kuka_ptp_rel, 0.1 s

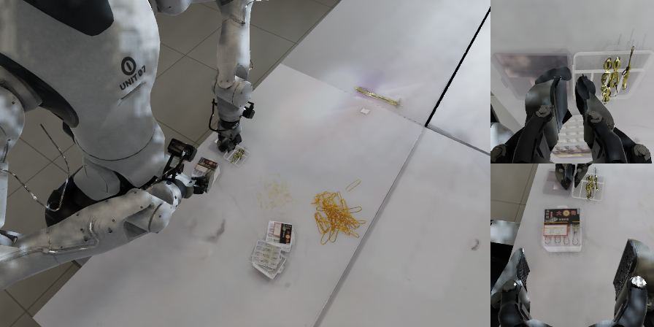R joints -56 -45 23 -113 -54 -36 24, 215 53 126, -14 85 -50, 99 16 0, 90. L joints 74 -23 -30 -123 -114 28 52, 181 239 15, 1 -13 -99, 100 0 1, 5. Camera 650 -337 979, -33 47 -82, 82 57 0

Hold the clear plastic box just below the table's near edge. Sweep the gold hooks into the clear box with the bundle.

R: PTP_REL {A1 -0.03, A2 0.00, A3 -0.02, A4 -0.05, A5 0.00, A6 0.06, A7 0.04}
R: GRIP(91.9)
L: GRIP(0.0)
